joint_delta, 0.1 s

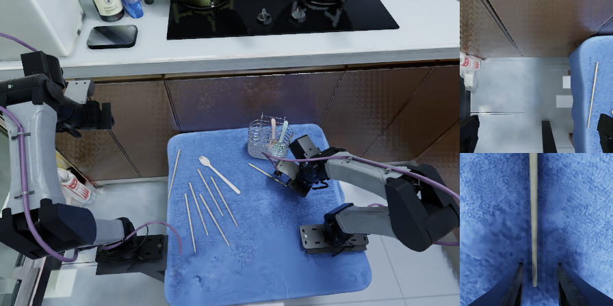R joints 24 69 26 -36 -3 -27, 172 -221 22, 16 13 -98, 78 -62 4, 25. L joints 13 74 90 -79 5 11, 274 357 296, 45 1 -89, 1 -100 -1, 90. Camera -186 10 840, 53 -2 -85, -6 -100 -1

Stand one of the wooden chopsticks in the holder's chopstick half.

R498521500503482507499
